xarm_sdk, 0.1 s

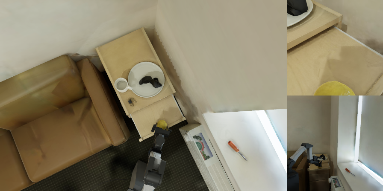R 485 60 -4, 88 11 -47, 13 -99 0, 74. Camera 465 198 1503, 11 5 -99, 42 -91 0
arm.set_servo_cartesian([485.1, 59.5, -4.1, 179.6, -62.2, 7.7])
arm.set_gripper_position(850)

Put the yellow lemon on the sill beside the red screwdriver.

arm.set_servo_cartesian([490.1, 61.0, -5.1, 179.5, -62.6, 7.5])
